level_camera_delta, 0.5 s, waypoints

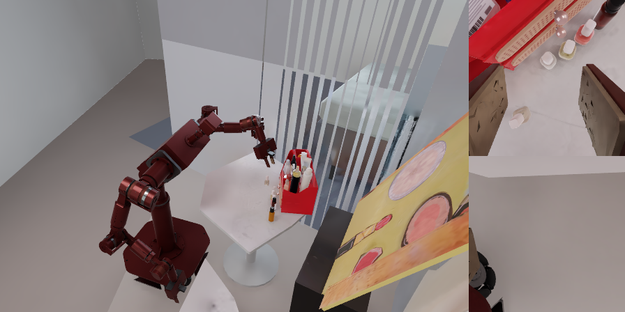R -310 1647 1001, 15 99 -4, -33 1 -94, 74. L 218 1086 1505, 34 91 -25, -71 7 -70, 36. Base. Camera 1321, 0 56 83, 100 0 0

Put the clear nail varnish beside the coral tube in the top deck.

R500500500 L491530536509562505501 B500500500
